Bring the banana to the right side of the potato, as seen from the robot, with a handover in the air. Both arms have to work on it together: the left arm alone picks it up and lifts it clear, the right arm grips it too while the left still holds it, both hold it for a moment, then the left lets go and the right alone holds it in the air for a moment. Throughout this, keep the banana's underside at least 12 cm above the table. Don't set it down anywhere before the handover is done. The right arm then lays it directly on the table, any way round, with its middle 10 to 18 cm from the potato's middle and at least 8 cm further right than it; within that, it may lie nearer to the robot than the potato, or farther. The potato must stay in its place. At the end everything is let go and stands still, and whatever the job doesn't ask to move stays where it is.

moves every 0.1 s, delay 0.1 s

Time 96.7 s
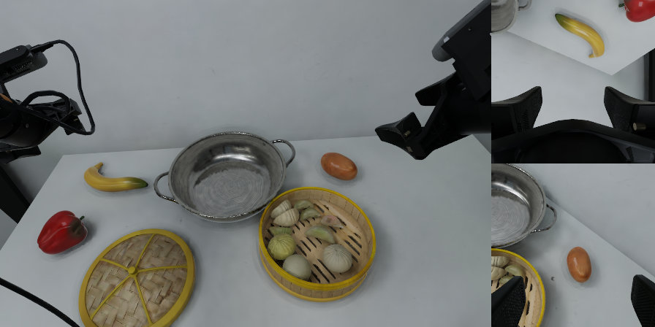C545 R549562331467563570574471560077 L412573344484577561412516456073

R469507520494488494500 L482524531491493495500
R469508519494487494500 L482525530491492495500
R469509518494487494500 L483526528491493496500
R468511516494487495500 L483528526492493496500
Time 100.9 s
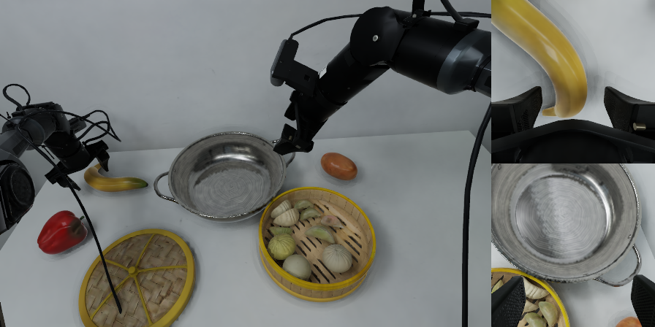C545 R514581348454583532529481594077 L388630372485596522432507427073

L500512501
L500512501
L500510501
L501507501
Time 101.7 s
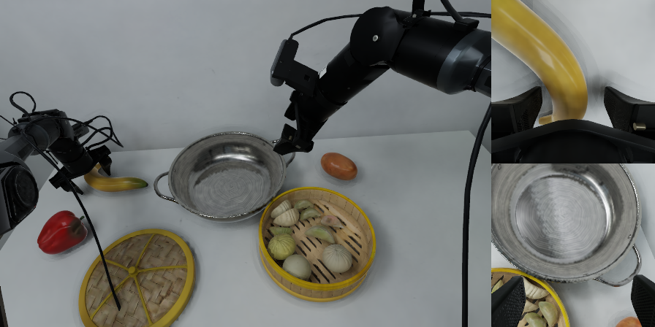C545 R514581348454583532529481594077 L388634372485596522432506427073

L501503501500501500460
L501502500500501500460
L501501501501501500462
L501501500500501500465
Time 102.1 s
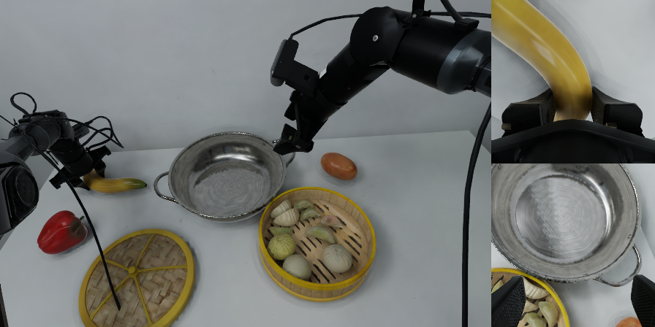C545 R514581348454583532529481594077 L388634372485596522432507427036

L501501500500500500465
L501501500500500500465
L504485498
L507468497500501499490
L519451494500502497490
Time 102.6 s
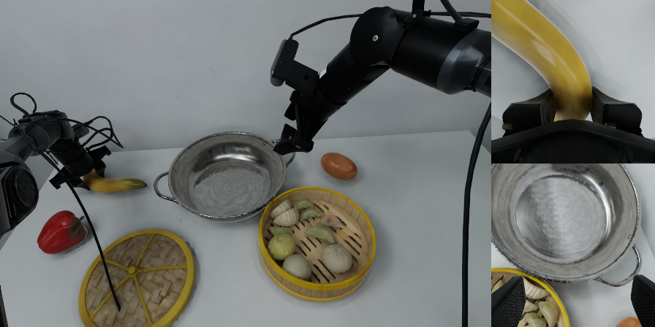C545 R514581348454583532529481594077 L388633372485596522432506427036

L531438493501503495490
L543432497505504494490
L552433500507505493490
L558440502508506493490
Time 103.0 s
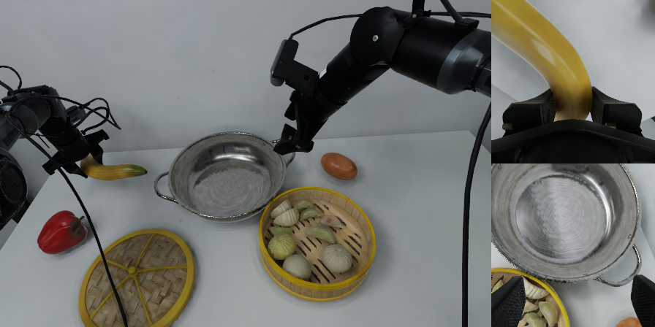C545 R514581348454583532529481594077 L398615371490596525430511430036

L560448502508507493490
L556462503507506495490
L551471504506505496490
L545477504505504496490
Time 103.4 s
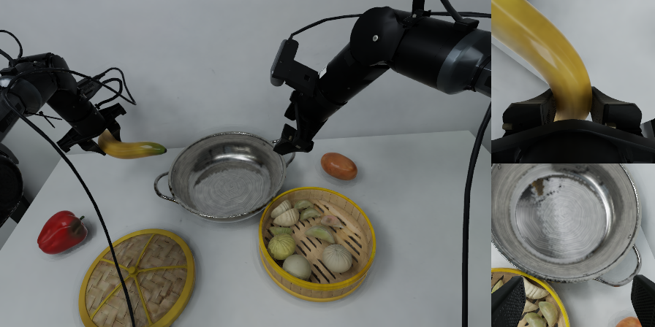C545 R514581348454583532529481594077 L416602373497594533424519437036

L544482504505504496490
L545485505505504497490
L545486505505504497490
L546489503504504497490
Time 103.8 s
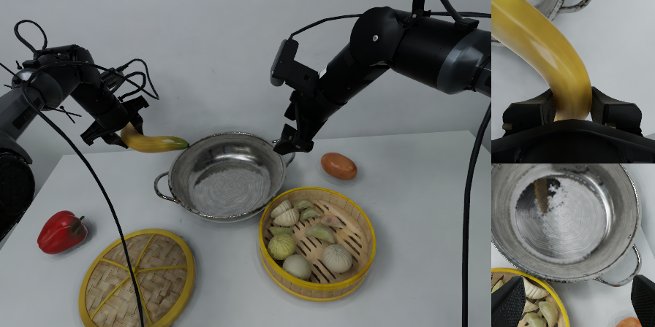C545 R514581348454583532529481594077 L430600374501593536421523443036

L546490500503505497490
L543491499502504498490
L543491499503504498490
L543490500504504498490
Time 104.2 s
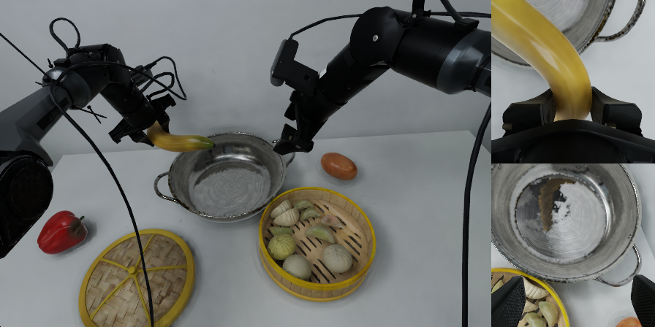C545 R514581348454583532529481594077 L445601374505593537418525448036

L544489500505504497490
L544488498505504497490
L542488498505503497490
L542487496505503497490
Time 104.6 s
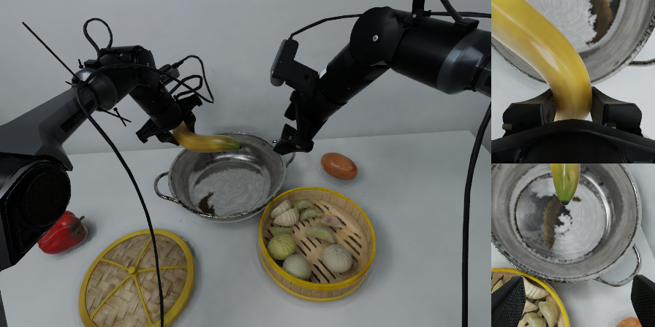C545 R514581348454583532529481594077 L460600374510592539416529454036

L542487494505503497490
L541486493505503497490
L527487495504502497490
L522487495504502497490
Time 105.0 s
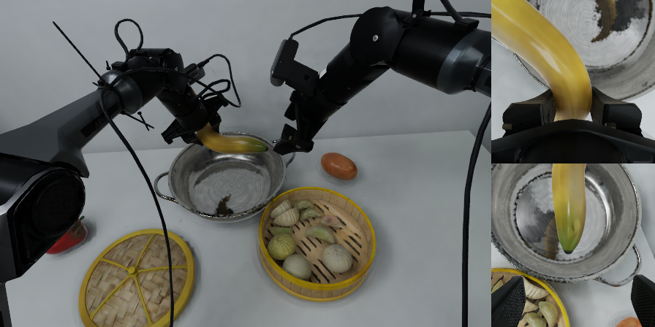C545 R514581348454583532529481594077 L473600371514590541415532459036

L520487495504502497490
L520487495504501497490
L520487495503501497490
L517487496503501498490
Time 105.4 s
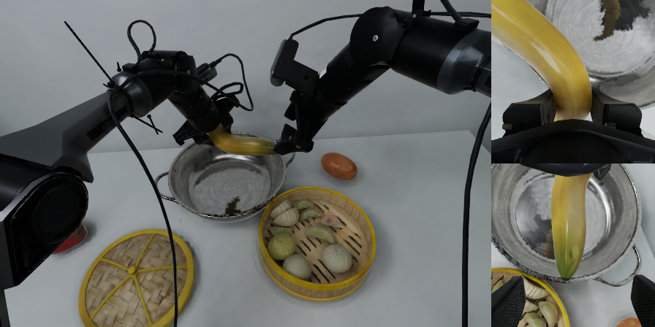C545 R514581348454583532529481594077 L478599370516589542415534461036

L511488498503500498490
L509488499503500498490
L508488499503500498490
L509488498
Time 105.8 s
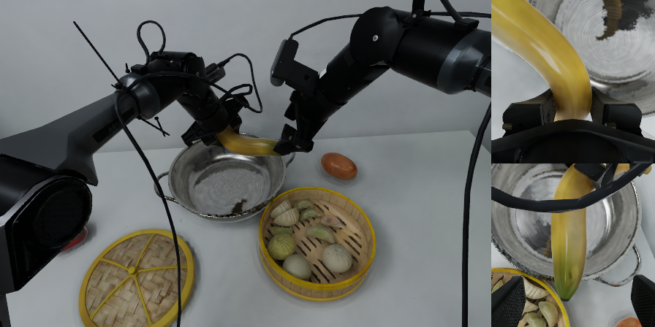C545 R514581348454583532529481594077 L482599369518588543415536462036

L509488497
L509488497
L506488499
L503488500
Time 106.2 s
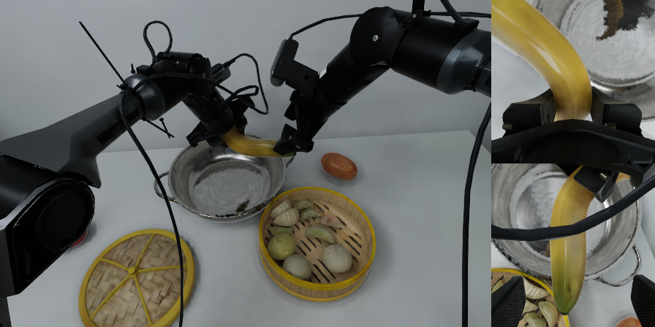C545 R514581348454583532529481594077 L485599368519588543414536463036

L501488501
L500488501
L500488501
L500488501
L500490501
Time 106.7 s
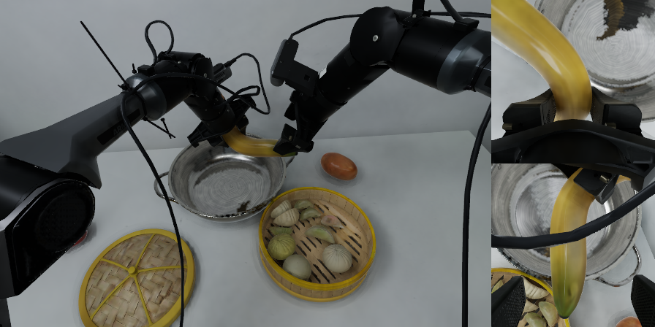C545 R514581348454583532529481594077 L485598368519588544415537463036

L500492501
L501495501
L500498500
hold
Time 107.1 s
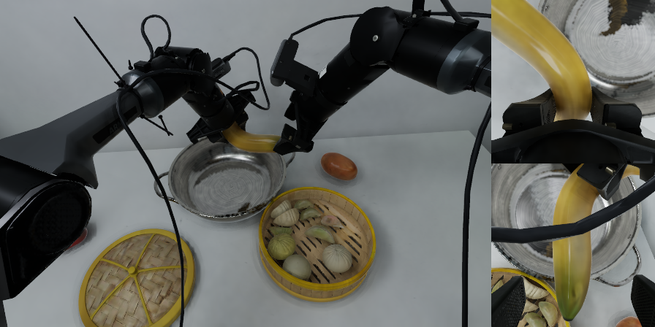C545 R514581348454583532529481594077 L485596368519587545415538463036

hold
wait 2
R495511503501499499500
R491519505502499498500
R490522506
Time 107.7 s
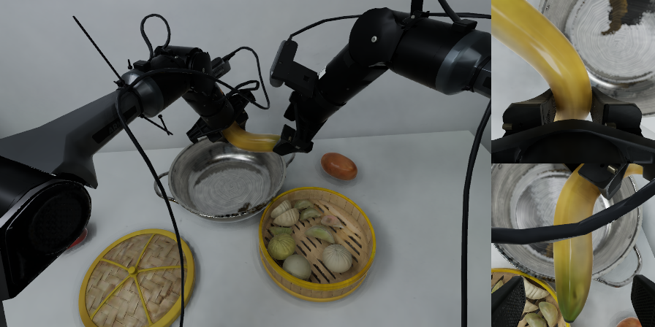C545 R512583348454583531529480594077 L485596368519587545415538463036

R491522507
R493519507502500498500
R494516507
R495513506
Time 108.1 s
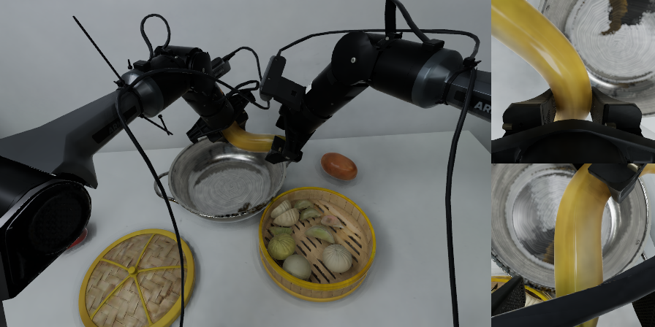C545 R509589350455583532528479594077 L485596368519587545415538463036

R497512505
R497511505501501499500
R497510505
R497510505
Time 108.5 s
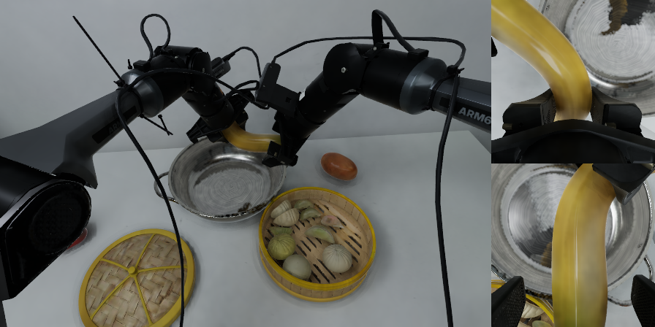C545 R508592351456584532527479594077 L485596368519587545415538463036

R498508505
R499504504
R500502503
R500500503
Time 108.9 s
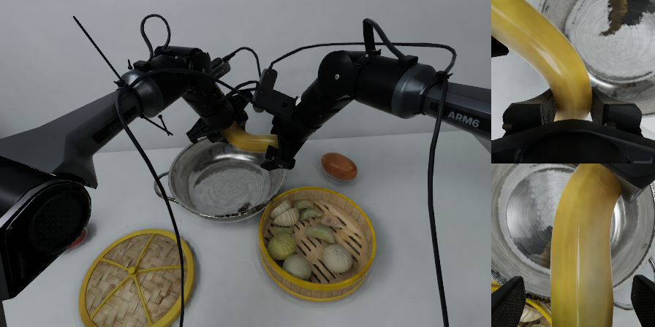C545 R508594352456584532527479594077 L485596368519587545415538463036

R500500503
R500500502502501500460
R500501502501500500460
R500501501500500500460
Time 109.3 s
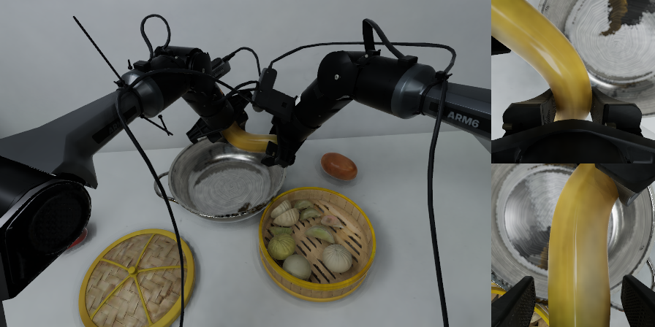C545 R507594352456584533527477594042 L485596368519587545415538463036

R501501500500500499460
R501501500500500500468
R501501500500500500469
R501501500500500500470
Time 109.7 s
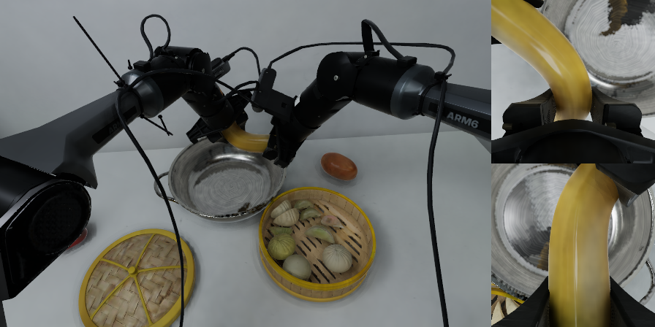C545 R507594352456584533527477594031 L485596368519587545415537463036

R501501500500500500470
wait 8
L501500500500501500538
L501499501500501500538
L500499501500500500531
R500498501 L501499501500500500511
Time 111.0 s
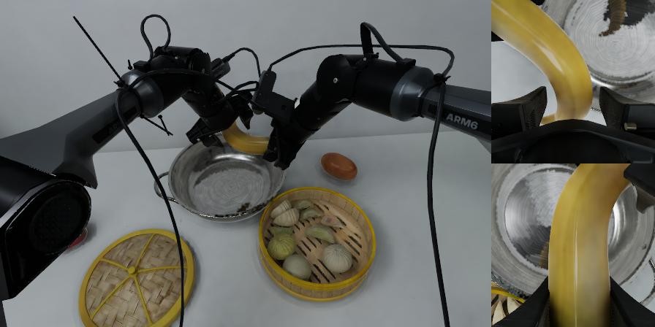C545 R507595352456584532527478594031 L485596368519587545415537463071

R500497501
R500497501
R500498501
R500498501 L496486492
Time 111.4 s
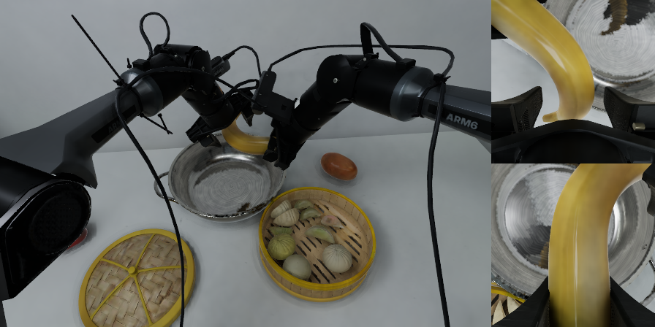C545 R507595352456584532527478594031 L485595368519587545415538463072

R500498501 L493470484
R500498501 L489450476
R500498501 L486437472
R500498501 L489454480
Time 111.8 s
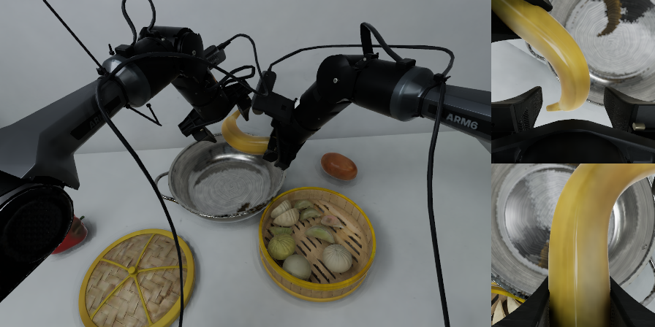C545 R507595352456584533527478594031 L483583362519588544415537463072

L493476489
L497495497
L498502500
L498501501
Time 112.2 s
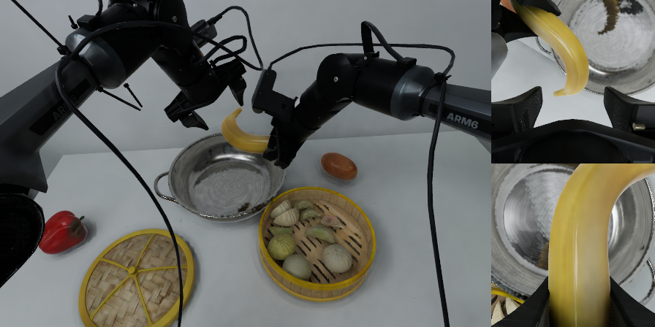C545 R507594352456584533527477594031 L482576359519587545415538464072

L498501501
L498501501
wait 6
R513502505498502499490
R526504509497504499490
R538506512496505499490
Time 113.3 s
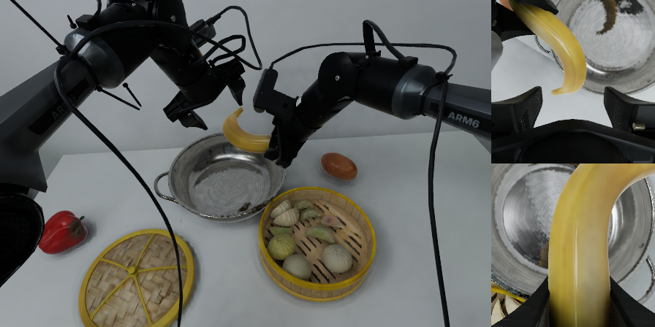C545 R510594353457584532528478593031 L481576359519587545415538463072

R542507513496505500490
R543508510495505500490
R542509507495504501490
R542508505495504501490
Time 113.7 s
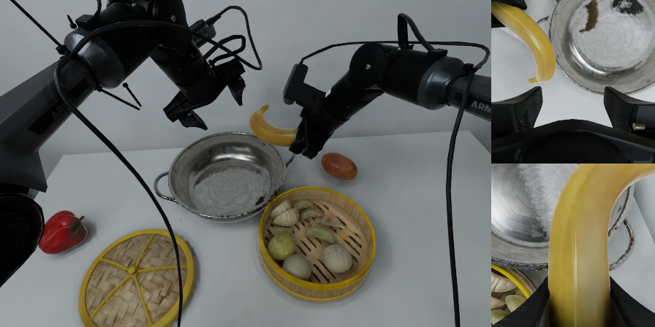C545 R525597358459586532535483592031 L481576359519587545415538463072

R542507504495504501490
R542507502495504502490
R543507501495504502490
R542507500495504502490
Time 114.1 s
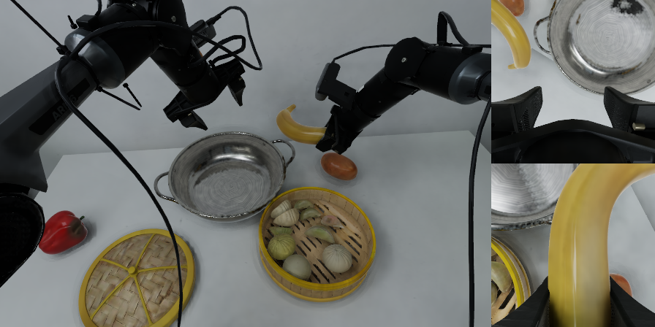C545 R537598361459586530539487591031 L481576359519587545415537463072

R542508499496503503490
R542509498496503504490
R541509497496503504490
R540510496497503505490
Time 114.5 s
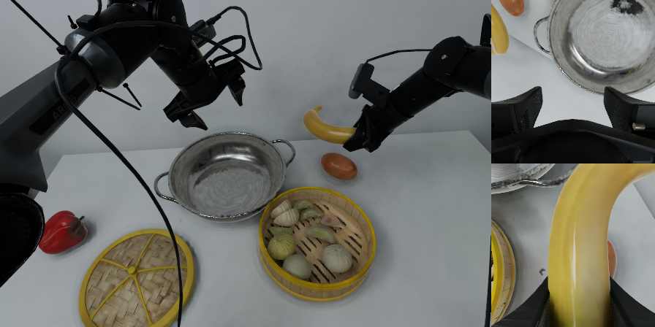C545 R554601362457586529545492589031 L481576359519587545415537463072

R540511495497503505490
R540513495497503505490
R539515495497503506490
R538519494497503507490
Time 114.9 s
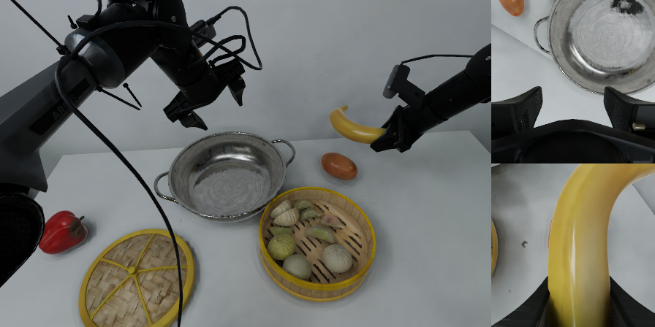C545 R568603362454583531550495587031 L481576359519587545415537463072

R537522493497503507490
R535527493498503507490
R533529494499503508490
R531531495500502508490
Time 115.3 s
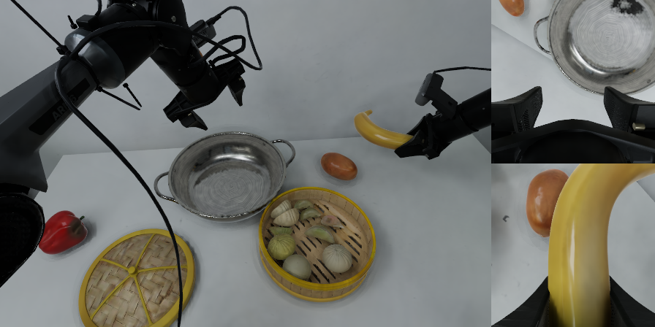C545 R581609361450580533554499584031 L481576359519587545415537463072

R526536497501502507490
R520539497501502505490
R515537498501502504490
R509534499500502503490
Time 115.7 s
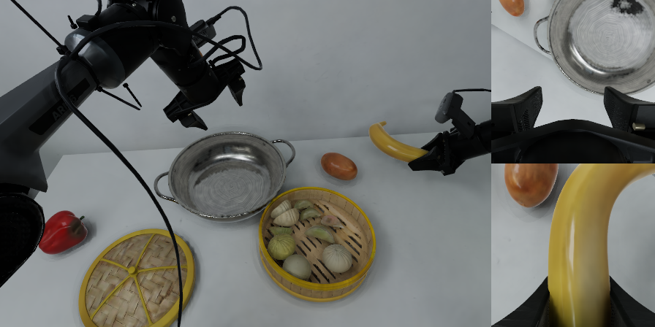C545 R590620360446576536556501583031 L481576359519587545415537463072

R505529499
R501526498
R500522497
R500516497
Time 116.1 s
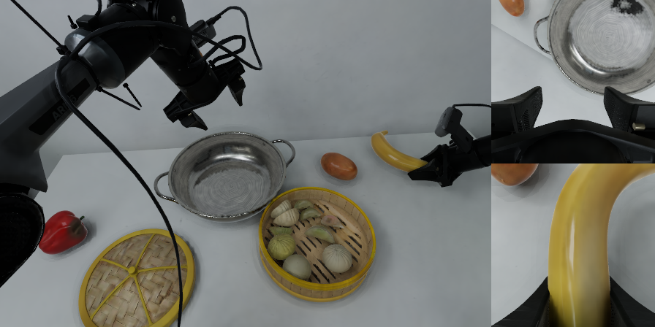C545 R591627361445575537557501582031 L481576359519587545415537463072

R499514497
R499514497
R498515496
R498515496
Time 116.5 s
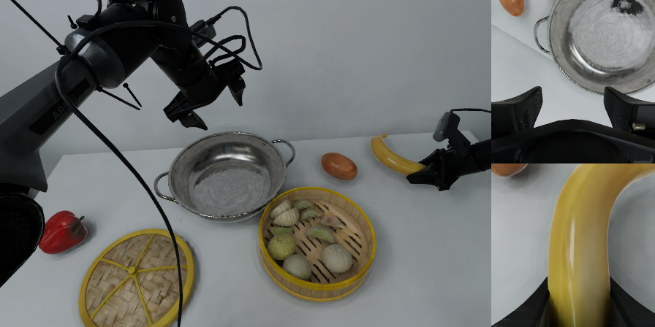C545 R592630361445575537557500582031 L481576359519587545415537463072

R498515496
R498514496
R498512496
R498509495
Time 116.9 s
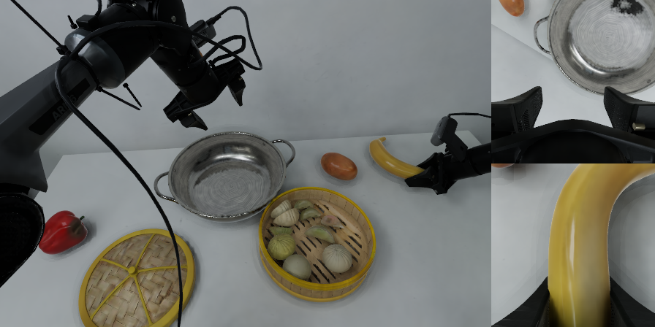C545 R592632361445575537557500582031 L481576359519587545415537463072

R498507495
R498506495
R498506496
R498506496
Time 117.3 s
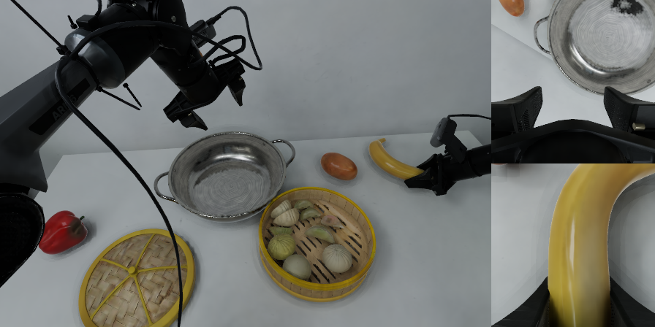C545 R592633361445575537557501582031 L481576359519587545415537463072

R498505497
R499503498
R499501499
hold
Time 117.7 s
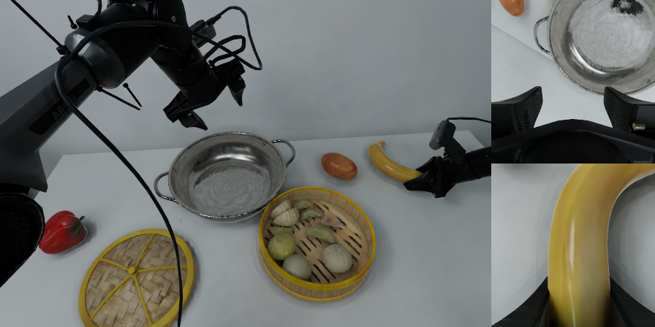C545 R591634360445575536557502582031 L481576359519587545415537463072

hold
R500500500501500500540
R500500500501500500540
R500500500501500500539
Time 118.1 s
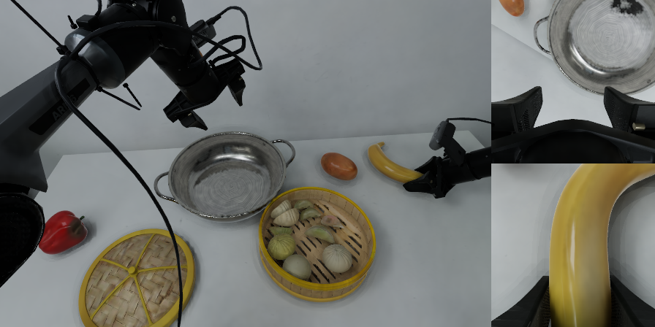C545 R591634360445575537557502582048 L481576359519587545415537463072

R500499500500500500519
hold
hold
hold
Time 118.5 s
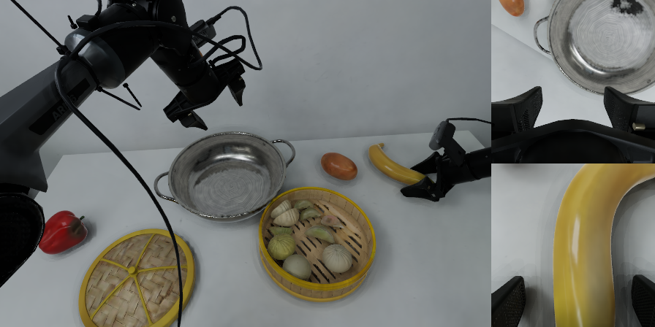C545 R591634360445575537557502582076 L481576359519587545415537463072

hold
R506483496
R511465492
R517446487
R519433485
R513451490
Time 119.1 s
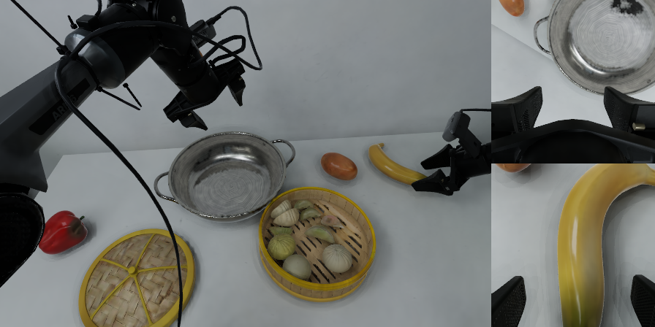C545 R596621357445575537558502581076 L481576359519587545415537463072

R506472495
R500490498
R498497499
R499497500
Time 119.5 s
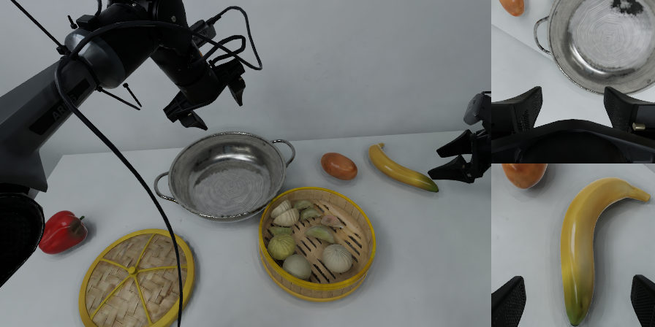C545 R598615356445575537558502581076 L481576359519587545415537463072

R499496500
R499497500
R499498500
hold
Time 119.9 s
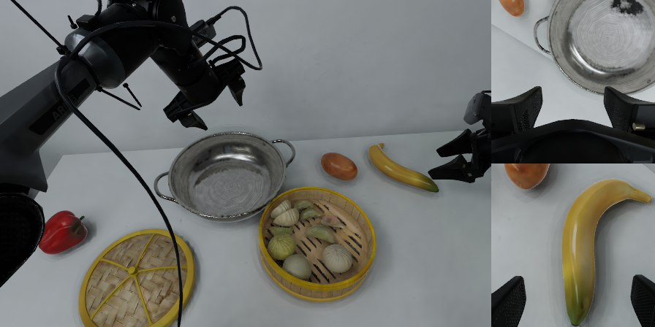C545 R598615356444575537557502582076 L481576359519587545415537463072

hold
hold
hold
hold
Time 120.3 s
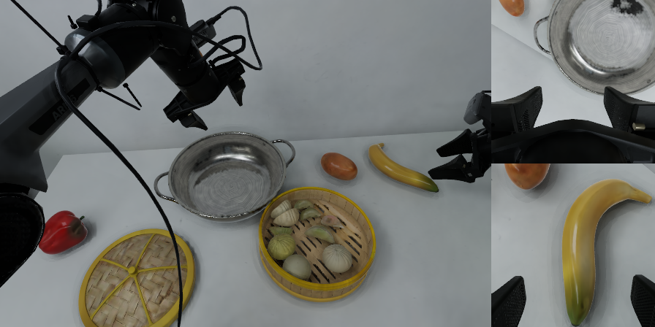C545 R598615356444575537557502582076 L481576359519587545415537463072

hold
hold
hold
hold
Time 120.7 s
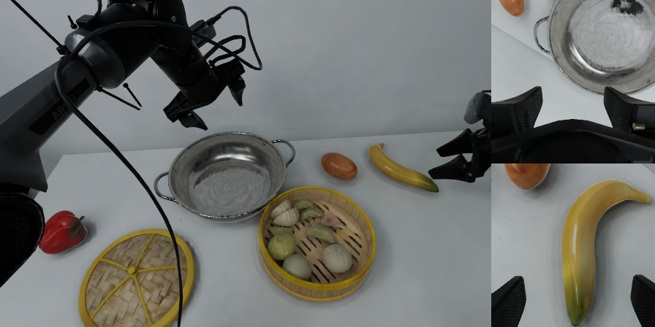C545 R598615356445575537557502582076 L481576359519587545415537463072

hold
hold
hold
hold
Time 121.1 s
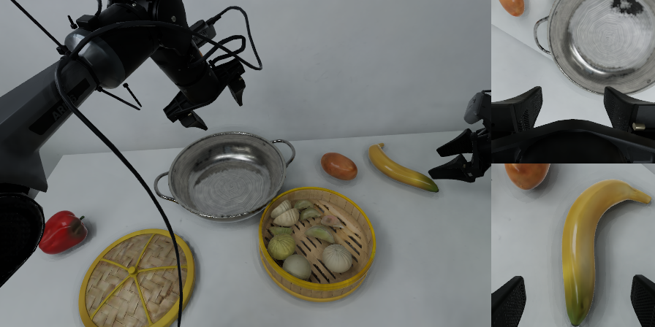C545 R598615356445575537557502582076 L481576359519587545415537463072

done
